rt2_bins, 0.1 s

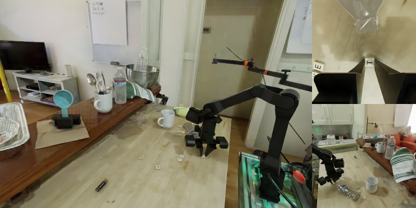R 262 -81 12, 1 -1 -100, -93 -38 -1, 15. Camera 226 614 536, 35 -85 -39, -92 -40 4

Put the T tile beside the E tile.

0 128 128 132 128 128 126 219
